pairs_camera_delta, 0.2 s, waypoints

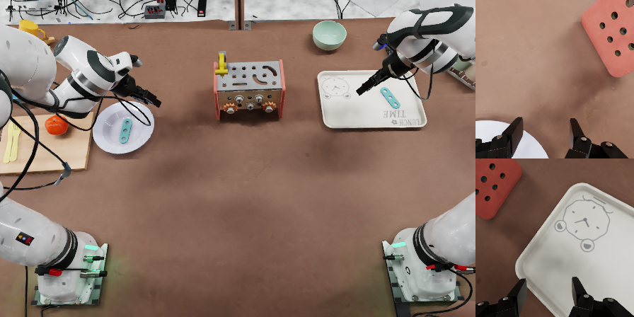R 431 -237 1118, -38 35 86, 73 -45 51, 57. L -300 -198 1158, 48 28 83, 79 26 -55, 57. Camera 1049, -2 -44 -90

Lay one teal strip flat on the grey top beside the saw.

R: position x=+78 y=-41 z=+62 rotation rx=-17.5 ry=+23.0 rz=-3.6 grip=+1 | L: position x=-57 y=+9 z=+9 rotation rx=-19.3 ry=-19.2 rz=-0.8 grip=+1
